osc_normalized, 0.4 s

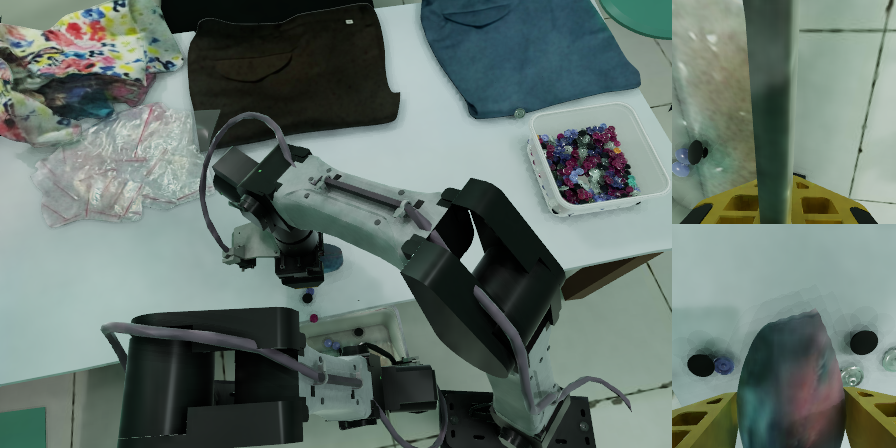R 220 80 47, 0 -1 -100, 99 13 0, 49. L 45 2 -86, 11 4 -99, -97 -22 -12, 3. Camera -12 -11 709, 40 6 -91, 4 -100 -5

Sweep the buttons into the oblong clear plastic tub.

[0.511, 0.342, -0.068, -0.010, -0.003, 0.655, 0.84, 0.000, 0.000, 0.000, 0.000, 0.000, 0.000, 1.00]
